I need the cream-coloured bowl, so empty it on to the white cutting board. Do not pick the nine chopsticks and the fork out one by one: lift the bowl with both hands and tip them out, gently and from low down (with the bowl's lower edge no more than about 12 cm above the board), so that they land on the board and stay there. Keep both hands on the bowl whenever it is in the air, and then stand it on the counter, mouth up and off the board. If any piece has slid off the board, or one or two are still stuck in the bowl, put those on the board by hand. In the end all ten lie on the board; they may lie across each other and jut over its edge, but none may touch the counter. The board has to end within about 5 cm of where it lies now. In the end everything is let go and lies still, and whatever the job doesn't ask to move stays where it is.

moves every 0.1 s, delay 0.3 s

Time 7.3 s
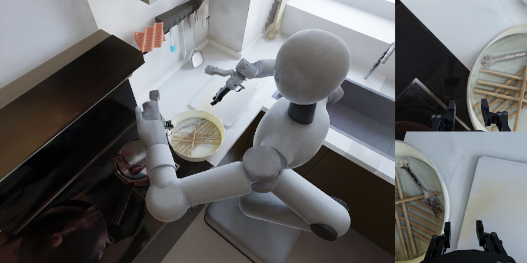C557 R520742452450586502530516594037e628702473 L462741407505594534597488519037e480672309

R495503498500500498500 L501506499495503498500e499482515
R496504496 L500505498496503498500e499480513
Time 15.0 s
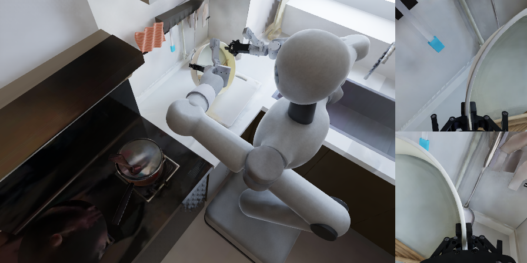C557 R538716531409519538530466589006e661669469 L498713490454543577587541529004e497660371

R504498498507501507495 L503499496506500507497e497519498
R503499499506500506495 L503501496505500505497
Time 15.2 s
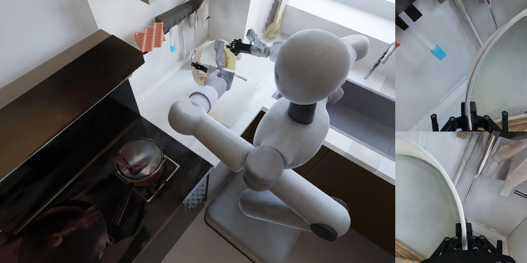C557 R540714532408510538532462587006e661670469 L500712491451535580584544532004e498663372

R503498499506500506495 L503500497506500505497
R502498499506500506495 L502501497506499505497
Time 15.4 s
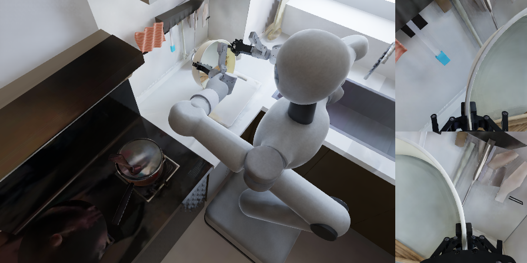C557 R541714531408503539535459585006e661671470 L501711490449527582581547535004e498665372

R502500500505500506495 L501502497505499505497e500518499
R502499500505501506495 L501501498505500506497e499521497
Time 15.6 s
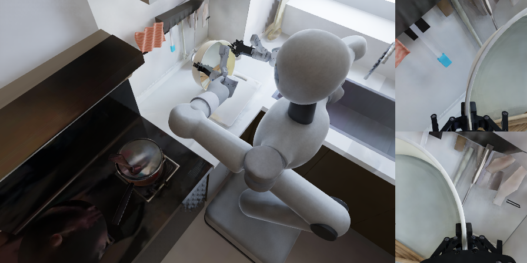C557 R541714531408497539536457583006e660672470 L502711490449522583579549536004e497668372

R501498499505501506495 L500501497505499505497
R501497500505500506495e497514499 L500499497505499505497
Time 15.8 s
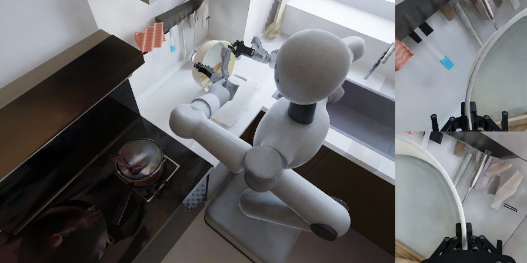C557 R542713530408492538538455581006e659674470 L502711489448516584577551539004e498670372

R501496500505500506495e497515499 L501498498505500505497
R503497500505501506495 L502498499505500505497e501521496
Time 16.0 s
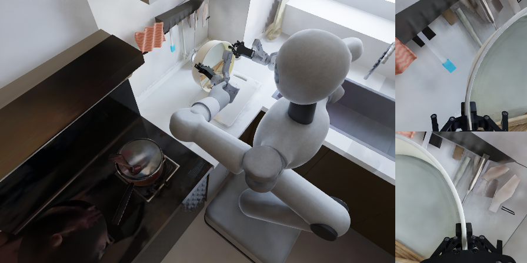C557 R542714530409487538540454579006e658676471 L503711489447510584575553540004e498674372

R503497500505501506495 L501499498505499505497e501526495
R501497500505500506495 L500500497505499504497
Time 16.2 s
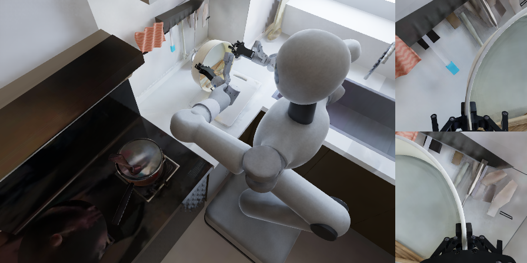C557 R542713530409482537541452578006e657678471 L503710488447505584573554543004e498676372

R501496500505500507495 L500499498506499505497
R502496500506501507495 L501499498506499505497e503521496
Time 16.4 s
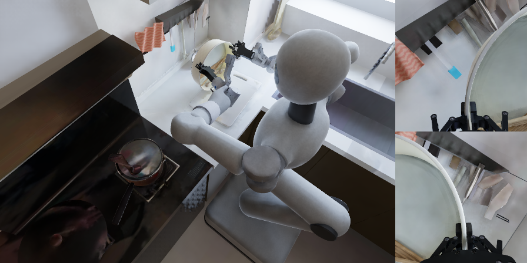C557 R543713529410477537544451576006e657681471 L504710488447500585570556544004e498679371

R503497499505501506495 L502500497505500505497e503526493
R502498499505500506495 L501503496505500504497
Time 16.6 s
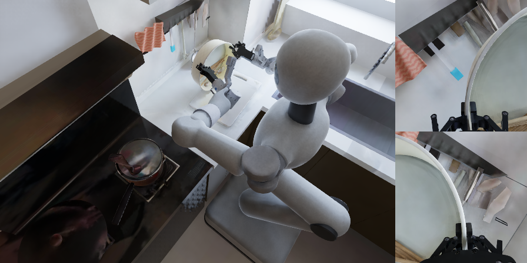C557 R543712529411472536545450574006e656683471 L504710487447495584568556547004e499683371

R502497499505500507495 L501502497505499505497
R503498499505501507495 L502501497505499505497
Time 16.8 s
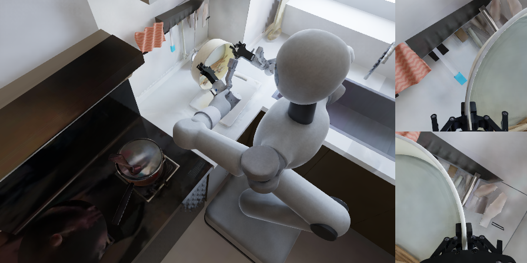C557 R544712528412467535548449572006e654686471 L505709487447488584565557549004e500687370

R504497499505501507495 L503501497505500505497e506524493
R504497498505501506495 L503501496505500505497e507528490
